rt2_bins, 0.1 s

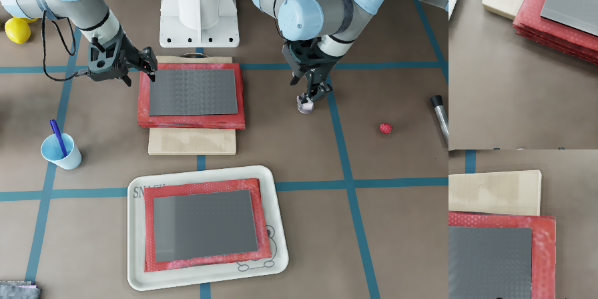R 327 -157 105, 1 26 -97, -1 -97 -26, 66. L 366 266 95, 3 -15 -99, -95 -32 2, 60. Camera 850 2 799, -41 7 -91, 6 100 5

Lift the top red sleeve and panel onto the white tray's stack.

0 128 128 128 128 128 128 65 127 120 127 120 132 143 80
